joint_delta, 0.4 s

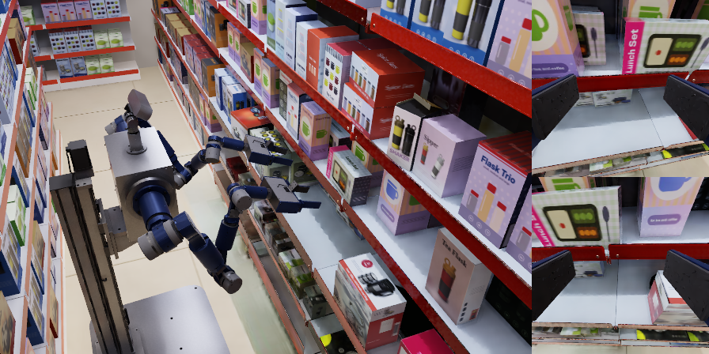R joints -68 97 75 -136 -17 90 8, 606 -226 434, 94 -1 -35, -3 -100 -4, 86. L joints -117 -109 149 -106 36 85 -41, 639 55 436, 91 -21 -35, -21 -98 4, 86. Torso joints 554. Base. Camera -66 -1402 1442, 32 76 -56, 92 -39 0

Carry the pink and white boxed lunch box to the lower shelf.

B519496500
